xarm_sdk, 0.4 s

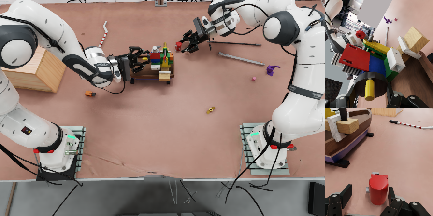R 578 -122 35, -17 84 -51, 98 19 -1, 67. L 417 74 160, 39 -90 -22, -50 -1 -86, 56. Camera -225 8 1027, 37 -1 -93, -2 -100 0
right.set_servo_cartesian([578.4, -121.6, 34.7, -179.0, -59.6, 100.2])
right.set_gripper_position(639)
left.set_servo_cartesian([416.8, 74.2, 160.2, -104.0, -27.0, -150.0])
left.set_gripper_position(539)

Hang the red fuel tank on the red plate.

right.set_servo_cartesian([587.3, -116.1, 31.2, -180.0, -60.1, 100.4])
right.set_gripper_position(643)
left.set_servo_cartesian([416.9, 74.2, 160.3, -104.0, -27.0, -150.1])
left.set_gripper_position(157)
